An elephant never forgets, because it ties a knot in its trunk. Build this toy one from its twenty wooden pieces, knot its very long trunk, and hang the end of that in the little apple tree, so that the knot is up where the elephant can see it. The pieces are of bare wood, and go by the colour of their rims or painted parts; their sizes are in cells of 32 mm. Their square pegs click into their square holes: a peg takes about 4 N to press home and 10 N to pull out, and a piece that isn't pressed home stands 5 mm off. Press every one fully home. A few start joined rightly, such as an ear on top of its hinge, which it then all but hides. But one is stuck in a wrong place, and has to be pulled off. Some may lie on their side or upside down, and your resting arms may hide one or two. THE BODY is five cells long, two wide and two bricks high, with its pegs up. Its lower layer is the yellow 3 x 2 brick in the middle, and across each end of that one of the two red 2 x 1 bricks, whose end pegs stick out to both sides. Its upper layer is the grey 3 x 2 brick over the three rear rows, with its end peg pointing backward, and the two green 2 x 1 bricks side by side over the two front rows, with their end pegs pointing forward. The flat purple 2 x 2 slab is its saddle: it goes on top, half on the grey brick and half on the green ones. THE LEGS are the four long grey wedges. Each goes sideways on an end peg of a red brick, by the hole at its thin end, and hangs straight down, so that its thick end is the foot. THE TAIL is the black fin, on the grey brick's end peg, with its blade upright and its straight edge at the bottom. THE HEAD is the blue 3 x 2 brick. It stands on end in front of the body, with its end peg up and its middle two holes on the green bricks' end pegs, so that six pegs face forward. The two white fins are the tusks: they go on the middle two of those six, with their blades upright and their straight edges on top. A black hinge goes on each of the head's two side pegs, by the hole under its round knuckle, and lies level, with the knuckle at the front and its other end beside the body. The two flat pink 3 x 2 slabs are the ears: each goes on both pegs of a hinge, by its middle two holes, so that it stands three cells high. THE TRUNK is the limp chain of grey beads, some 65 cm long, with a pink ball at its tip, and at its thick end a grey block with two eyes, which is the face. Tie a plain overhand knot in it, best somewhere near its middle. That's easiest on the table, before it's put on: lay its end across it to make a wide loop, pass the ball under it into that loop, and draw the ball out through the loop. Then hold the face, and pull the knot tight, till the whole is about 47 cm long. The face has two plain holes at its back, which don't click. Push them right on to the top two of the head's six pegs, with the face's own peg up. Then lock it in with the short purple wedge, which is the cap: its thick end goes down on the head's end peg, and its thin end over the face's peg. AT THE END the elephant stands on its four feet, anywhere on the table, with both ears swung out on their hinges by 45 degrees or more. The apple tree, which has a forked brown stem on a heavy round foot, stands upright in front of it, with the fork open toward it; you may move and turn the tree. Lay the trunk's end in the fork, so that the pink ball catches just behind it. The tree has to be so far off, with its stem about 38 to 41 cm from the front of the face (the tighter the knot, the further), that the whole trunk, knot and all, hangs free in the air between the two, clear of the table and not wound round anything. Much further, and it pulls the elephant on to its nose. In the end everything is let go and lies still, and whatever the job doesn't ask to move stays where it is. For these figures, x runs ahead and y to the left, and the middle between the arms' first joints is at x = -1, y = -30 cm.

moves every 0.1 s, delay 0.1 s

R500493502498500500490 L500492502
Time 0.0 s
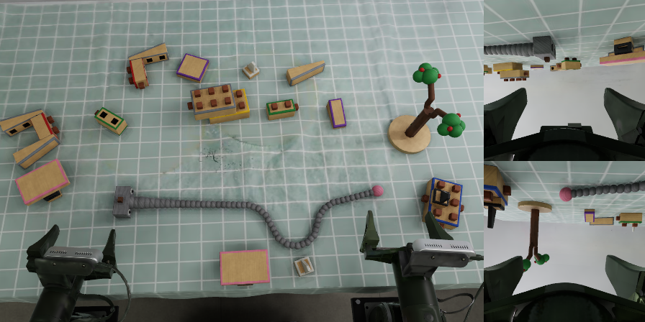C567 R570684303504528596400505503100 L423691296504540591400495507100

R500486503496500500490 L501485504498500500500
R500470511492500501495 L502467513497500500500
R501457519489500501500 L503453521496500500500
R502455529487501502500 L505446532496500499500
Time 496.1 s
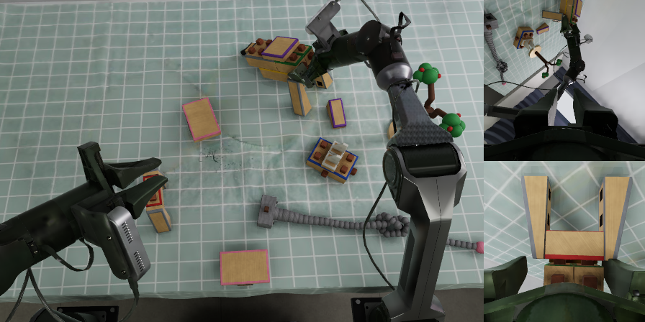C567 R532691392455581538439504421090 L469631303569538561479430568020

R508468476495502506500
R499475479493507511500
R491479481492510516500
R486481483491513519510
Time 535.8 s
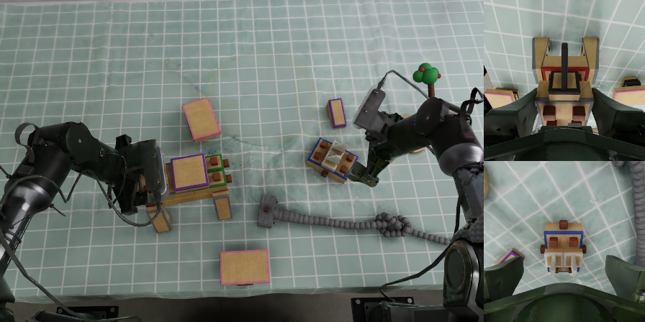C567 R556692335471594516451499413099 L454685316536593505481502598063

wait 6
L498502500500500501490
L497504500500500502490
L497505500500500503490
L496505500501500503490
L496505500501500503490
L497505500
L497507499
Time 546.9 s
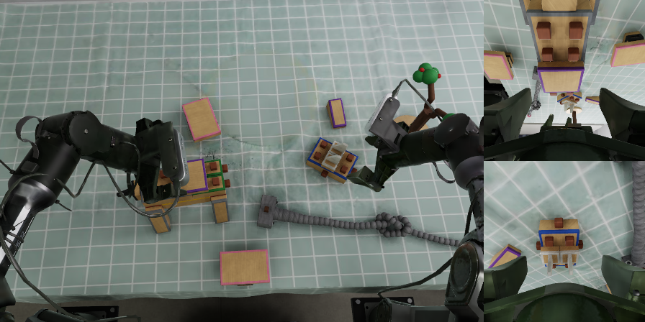C567 R556693333456587521450496413090 L468673319550586511481498598088

R500495504503501500500 L499504498
R499495504503500500500 L499503499
R499495503 L499502499
R499495504503500500500 L499502499
R500495504503501499500 L499502499
R500495504503501499500 L500502499
R499495504503501500500 L500502499
R499495503 L499502499
R499495503503500500500 L499502499
R499495503 L499502499
R499495503 L500502499
R499495503 L499502499
R499495504503500500500 L499502499
R500496503
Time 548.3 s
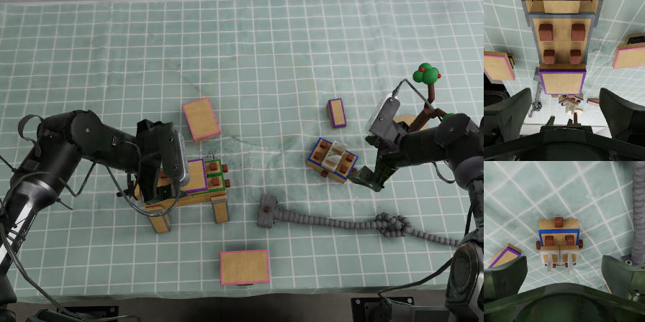C567 R556692334456587522450497414090 L468673319550586510482500598088

R500497502
R500497502
R500497502
R500497502
R500497502
R500497502
R500498502
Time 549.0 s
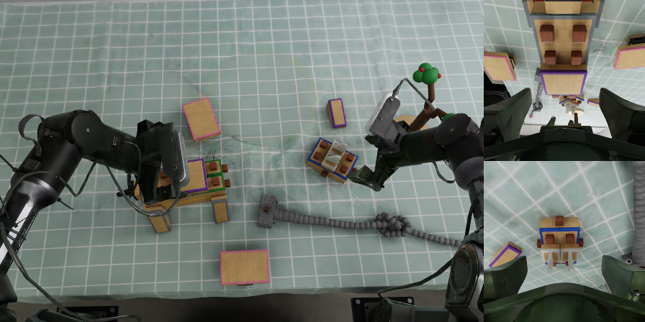C567 R556692334456587523450497413090 L468674319550586509482500598088

R500499502
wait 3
R499504502 L502505500
R498508503 L503509500
R495520504 L506521501
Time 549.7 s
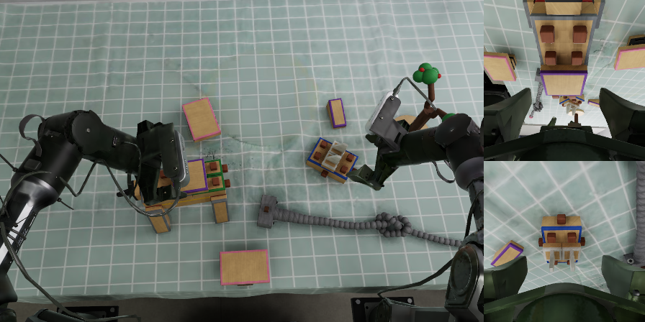C567 R556692335456587524450499414090 L468674318549587508482501598088

R492532505 L509529502
R491538505499500500500 L511530504
R492536504 L510526505
R493530503 L509518505
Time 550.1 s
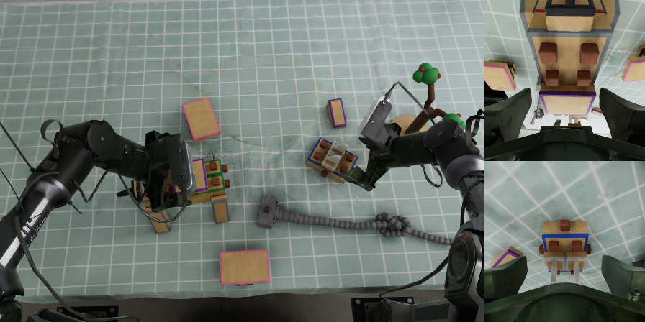C567 R554701337457586526449501414090 L470685318549587506483503598088

R494525502 L507514504
R495522501 L506511503
R495519499 L506509503
R496515498 L505506503
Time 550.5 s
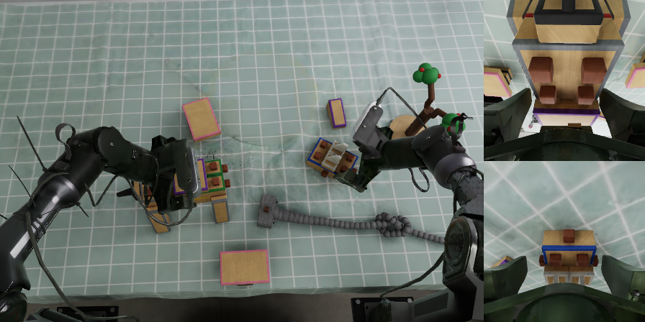C567 R553707339457586527449502414090 L471689318549587507483502598088

R496514498 L504504502
R496514497 L504503502
R496515497 L504503502
R497513496 L503502502
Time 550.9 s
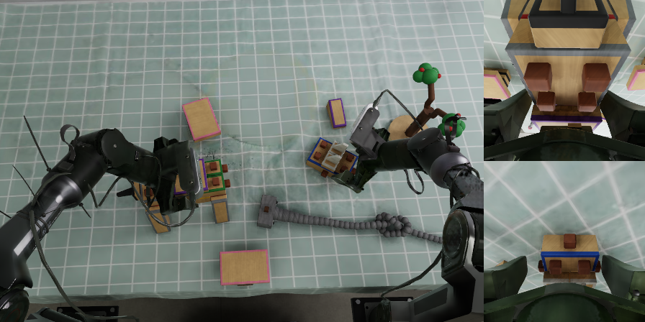C567 R552709339457586527449502414090 L472690318549587507483502598088

R497512497 L503501502
R497512497 L503500502
R497511496 L503500502
R497509495 L503500502
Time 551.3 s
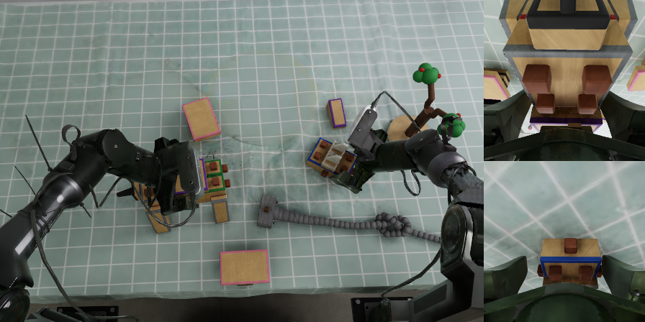C567 R552711339457586527449502414090 L472691319549587507483502598088

R497507495 L502500502
R497507495 L502500501
R498506496
R498506496
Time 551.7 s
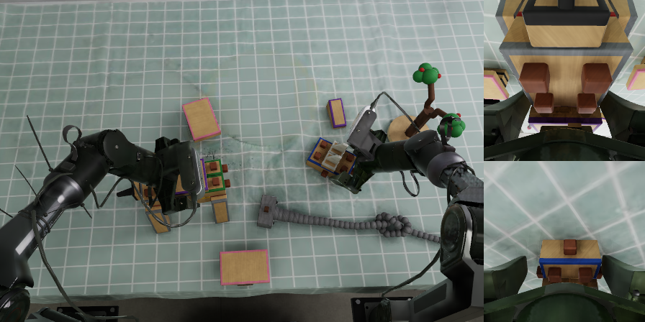C567 R552711339457586527449502414090 L472691319549587508483501598088

R498506495
R498506495
R498507495
R498506495
R498506495
R498506496
R497506495
R497506495
R498507496
R498506496
R498506496
R498506496
R498506496
R498506496
R498505496
R499504496
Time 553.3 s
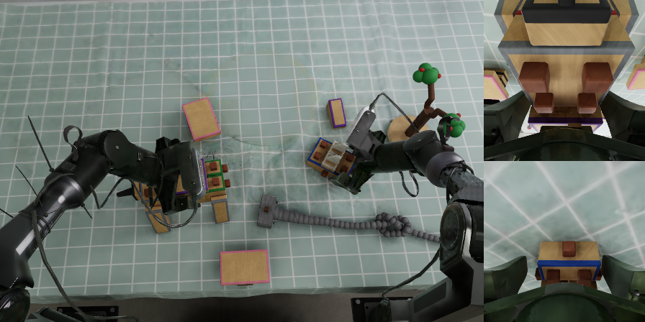C567 R552712339457586526449501414090 L473691319549587508483501598088

R499502497
R499501498
hold
hold
R500501499499500500460 L500500500500499500460
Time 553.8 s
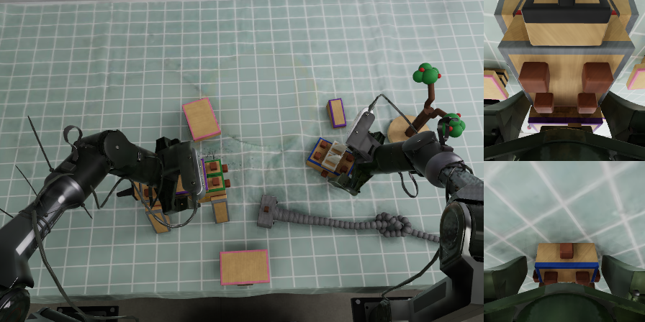C567 R552712339457587526449500414090 L473691319549587508483501598088

R500501499500500500460 L500500500500499500460
R500501499500500500460 L500500500500500500460
R500501499500500500460 L499500500500500500460
R500501499500500500460 L500500500500500500460
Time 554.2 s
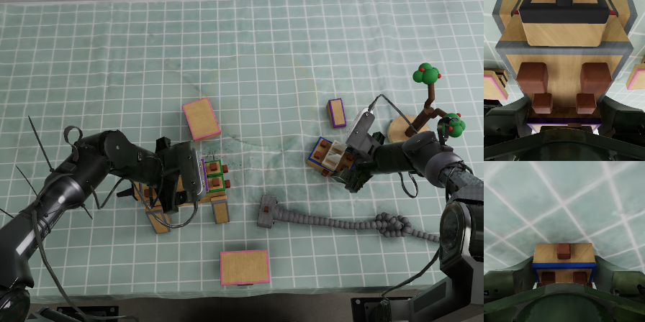C567 R551712338457587526449500414063 L473691319549587508482501598063

R500501499500500500460 L500500500500500500460
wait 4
R500497499 L500496500
R500494499 L500493500
R499482499 L501484501501500499490
R499470498 L502474503
R494461499499504502490 L503462503504500498490
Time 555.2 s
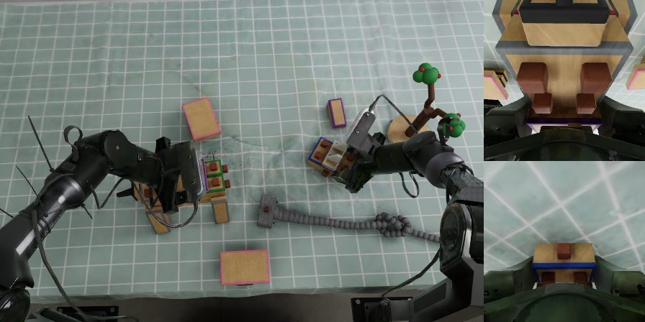C567 R552711338457587525449499414063 L473691319549587508482501598063

R490456502499508504490 L504452502507501497490
R485461502498514507490 L506451499513504497490
R481467501497518508490 L508454496517506498490
R479471500496520510490 L508459494521508498490
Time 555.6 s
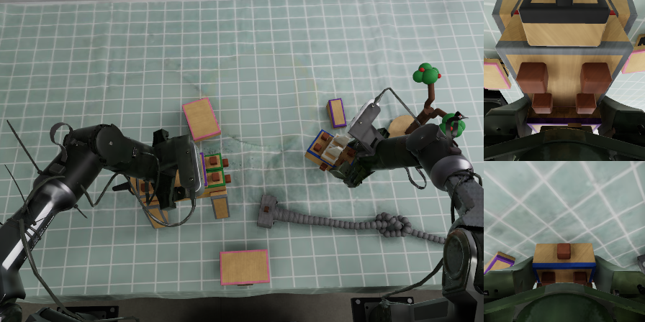C567 R547700337456586527438493422063 L474680318550586512486494599063

R479473498495521511490 L508461494523509498490
R479475497495522512490 L507462495525509497490
R479475496495522512490 L506463496526509497490
R479475496495522513490 L506462496526509497490
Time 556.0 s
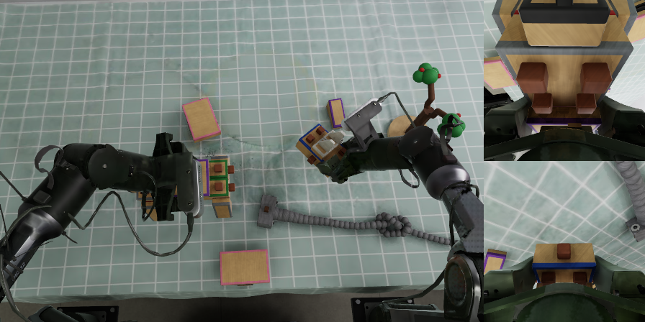C567 R540694334453583530424479439063 L476672313552582523497475597063

R480474497495522513490 L506460496526509496490
R481474497495521513490 L505459496526508495490
R481474496495521514490 L504458496526508495490
R481475495495520514490 L503462499523506495490
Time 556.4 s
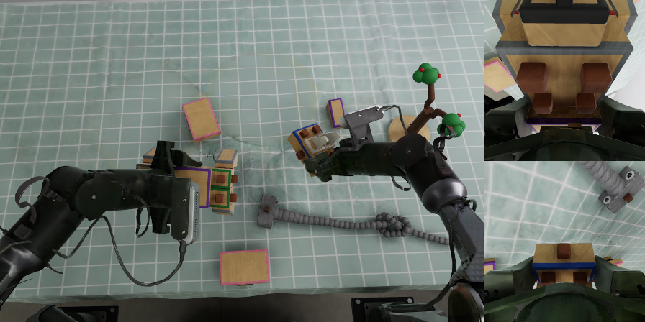C567 R534688331450579534416464460063 L478665309556576534508455589063

R482475494494520515490 L503466501519504496490
R482474494494520515490 L502472504514501496490
R483474493494519515490 L502476506510500496490
R483475493493519516490 L501478508508499495490
